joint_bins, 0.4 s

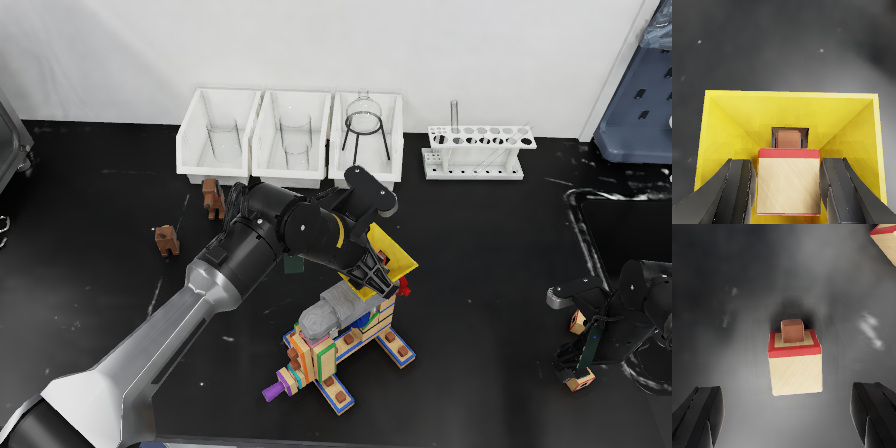R joints -7 106 -71 -1 63 -29, 332 -340 67, 0 -2 -100, 40 -92 2, 60. L joints -33 109 -107 -13 60 19, 390 0 236, 39 -44 -81, -76 -65 -1, 31. Camera -1 24 766, 65 3 -76, 5 -100 0

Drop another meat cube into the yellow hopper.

128 128 128 128 128 128 155 128 128 128 128 128 128 0
